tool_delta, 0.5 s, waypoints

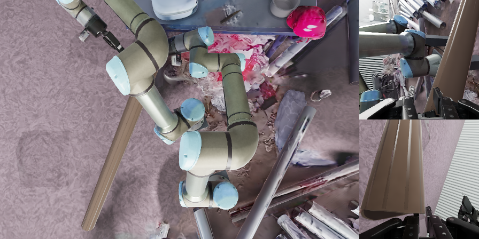R -148 938 501, -85 53 5, -53 -81 -26, 12. L -256 878 475, 69 44 -57, -32 90 30, 32. Camera 1661, 0 98 18, 100 0 0

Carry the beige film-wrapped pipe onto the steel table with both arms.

R463481527525502519488 L594574520506508424513
